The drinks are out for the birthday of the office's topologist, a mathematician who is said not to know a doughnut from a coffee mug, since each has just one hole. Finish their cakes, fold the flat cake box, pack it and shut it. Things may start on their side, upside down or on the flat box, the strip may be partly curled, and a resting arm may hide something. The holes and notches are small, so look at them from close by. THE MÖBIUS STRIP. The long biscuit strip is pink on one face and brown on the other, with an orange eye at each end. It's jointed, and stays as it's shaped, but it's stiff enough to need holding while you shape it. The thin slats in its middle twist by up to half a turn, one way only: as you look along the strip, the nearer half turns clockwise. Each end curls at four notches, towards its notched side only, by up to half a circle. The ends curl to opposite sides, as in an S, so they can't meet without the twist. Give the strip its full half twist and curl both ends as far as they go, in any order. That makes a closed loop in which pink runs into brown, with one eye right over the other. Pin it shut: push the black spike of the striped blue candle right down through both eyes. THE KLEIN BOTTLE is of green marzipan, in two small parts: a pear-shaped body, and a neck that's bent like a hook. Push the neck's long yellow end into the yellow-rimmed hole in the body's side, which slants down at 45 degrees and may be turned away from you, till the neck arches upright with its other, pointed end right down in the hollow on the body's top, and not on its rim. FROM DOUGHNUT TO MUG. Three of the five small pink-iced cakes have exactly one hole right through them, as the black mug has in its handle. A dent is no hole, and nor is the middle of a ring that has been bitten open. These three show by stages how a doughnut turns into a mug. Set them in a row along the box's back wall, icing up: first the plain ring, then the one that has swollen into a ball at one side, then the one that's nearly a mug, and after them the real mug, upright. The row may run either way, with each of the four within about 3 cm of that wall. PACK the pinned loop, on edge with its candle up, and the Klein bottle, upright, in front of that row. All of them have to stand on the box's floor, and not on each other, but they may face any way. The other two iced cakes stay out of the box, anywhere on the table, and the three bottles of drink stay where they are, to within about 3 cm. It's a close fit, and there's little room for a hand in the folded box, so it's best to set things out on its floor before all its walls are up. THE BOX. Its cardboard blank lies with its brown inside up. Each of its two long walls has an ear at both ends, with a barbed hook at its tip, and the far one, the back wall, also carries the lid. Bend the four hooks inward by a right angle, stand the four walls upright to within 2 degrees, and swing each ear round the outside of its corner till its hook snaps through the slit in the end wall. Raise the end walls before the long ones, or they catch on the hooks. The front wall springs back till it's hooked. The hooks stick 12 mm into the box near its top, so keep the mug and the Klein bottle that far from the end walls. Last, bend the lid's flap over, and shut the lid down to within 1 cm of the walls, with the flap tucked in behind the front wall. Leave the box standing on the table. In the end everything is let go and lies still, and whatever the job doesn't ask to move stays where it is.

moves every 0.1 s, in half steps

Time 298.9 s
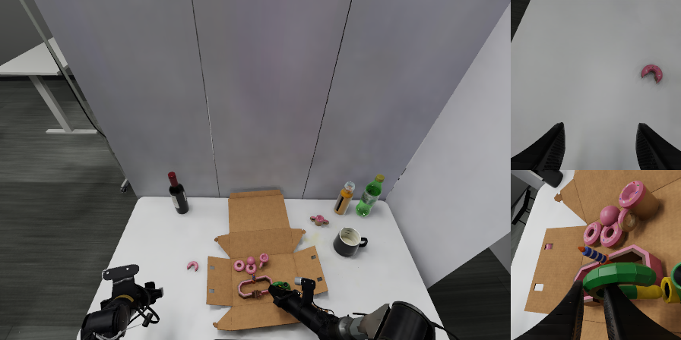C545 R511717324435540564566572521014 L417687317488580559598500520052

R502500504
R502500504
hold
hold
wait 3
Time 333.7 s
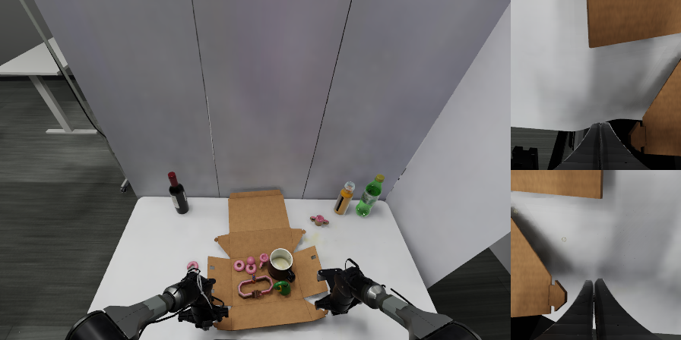C545 R560726308500600494599500511000 L460728300501599484600501507000

R472492508 L526498505
R474492505502502502500 L524496505
R474490505 L524496505
R476490505 L520496503
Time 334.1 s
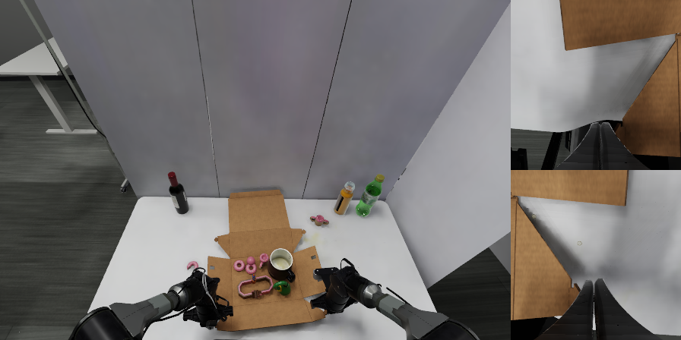C545 R557726309500600495599501511000 L464728301501599484600500508000

R478492503 L520496503
R478492501 L522496503
R478492501 L522496503
R482494501 L514498501
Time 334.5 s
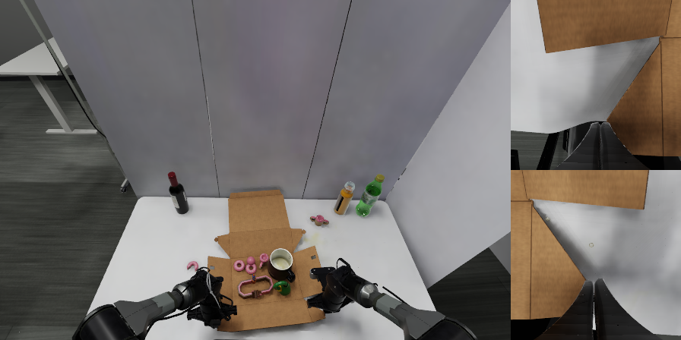C545 R554726309499600495599501510000 L466727302501599485600500508000

R488494501 L508498500
R492494500 L504498500
R494494500 L504498500
R494494500 L504498500
R494494502 L506496500
R494494500 L506496500
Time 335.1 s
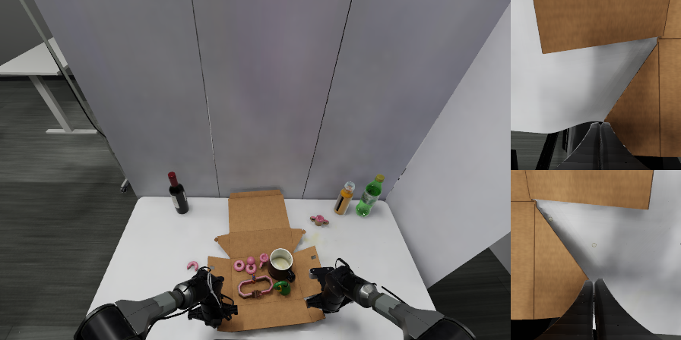C545 R554726309499600495599501510000 L467727302501599485600500508000

R494494500 L504498500
R494494502
R494494500
R494494500
R494494500
R494494500
R494494500
R494494502
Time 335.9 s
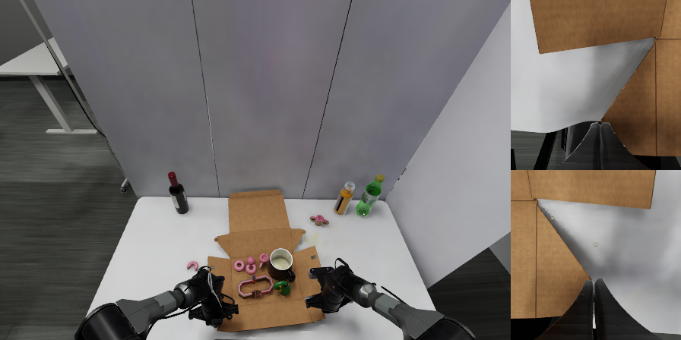C545 R553725309499600495599501510000 L467727302502599485600500509000

R496496502
hold
hold
hold
R500484500 L498484500
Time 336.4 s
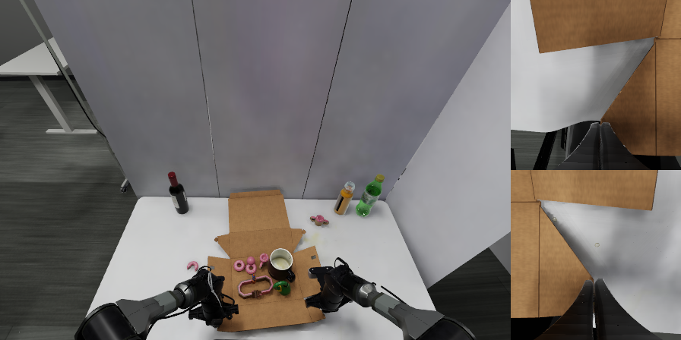C545 R553725310499600495599501510000 L467727302501599484600500509000

R500468502 L498468502
R499452516504500502500 L497456518504500500500
R498444528508500502500 L496450534510498497500
R495450554514500503500 L491464561516498499500
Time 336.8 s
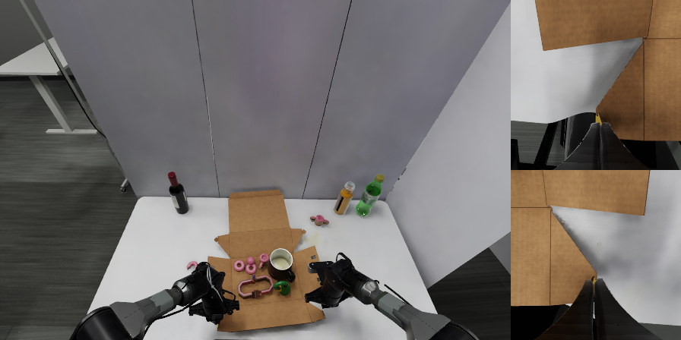C545 R552718312498600496599502510000 L468721304502599485600499510000

R494462572516500505500 L489478581522498501500
R498474570516500503500 L486488579522498501500
R500486574516498501500 L485500583522500503500
R503492580516498501500 L483506591522500503500
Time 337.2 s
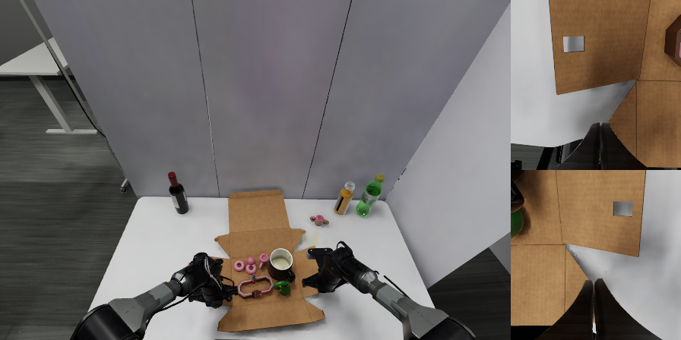C545 R550714323496600503600504509000 L467719316502600494599499512000

R503494592518498501500 L484508601526500503500
R504496572516498501500 L486506577520502501500
R506498574518498501500 L484504577520502501500
R509500580518498501500 L483504583522504501500
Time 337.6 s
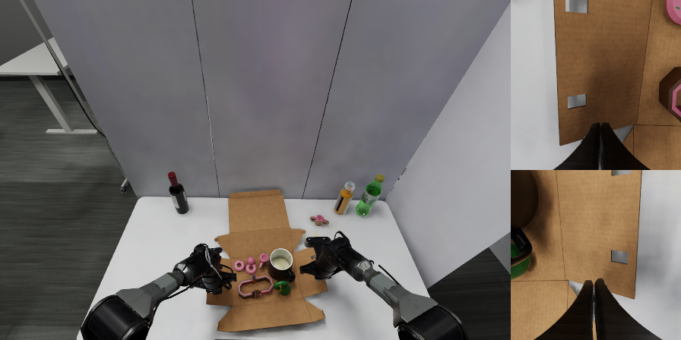C545 R550714334494599510600505509000 L465721327502600503599498513000

R509498594522498501500 L479504597526502503500
R508498576518496499500 L482502577522504503500
R510500578518496499500 L480500579522504503500
R515502583518498499500 L477500583522504503500
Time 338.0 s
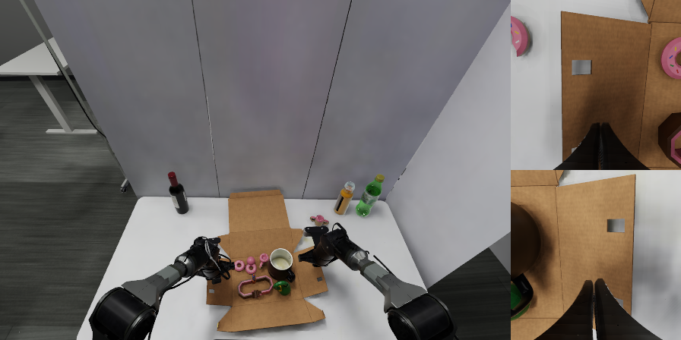C545 R550714346493598518599505509000 L463722339501599513599498513000

R518502597522498499500 L473498598526504503500
R514500573518498499500 L478496575522504503500
R516500575518498497500 L476494573522504503500
R519502581518498497500 L472494580522504505500
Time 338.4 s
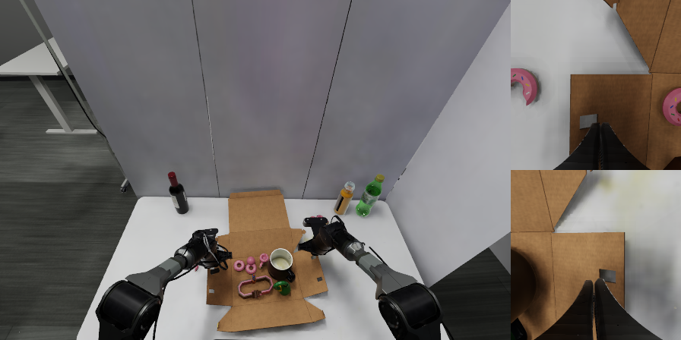C545 R551715357493597525600504509000 L460722351500598522599497512000

R523506595522498497500 L469494592524504505500
R520502573518496497500 L476494569520504503500
R522506573518496497500 L474494570520504505500
R522508573518496497500 L472494570520504505500
